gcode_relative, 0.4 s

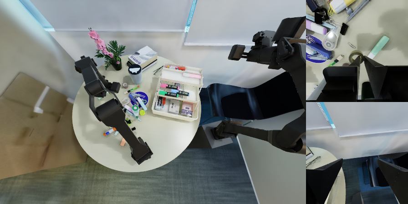R 328 -360 285, 71 -27 -64, -38 -93 -2, 86. L 412 377 81, 9 -3 -100, 41 91 1, 7. Camera 12 182 652, 41 -10 -91, -23 -97 1

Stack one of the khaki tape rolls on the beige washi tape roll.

T2 G91 G1 X52.1 Y-66.5 Z-7.5 A-0.2 B0.1 C-15.4 S0.6
